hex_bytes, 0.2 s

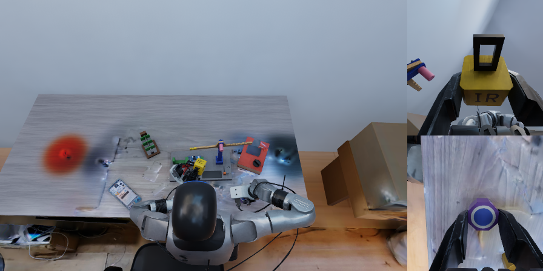R 158 1016 256, -25 97 -2, -7 0 100, 32. L -31 813 328, 45 -80 39, -30 -54 -78, 46. Camera 1049, -2 87 50, 100 2 0

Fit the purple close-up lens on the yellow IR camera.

85080D7277D58197D1FFF8008008008027F67FBFB3
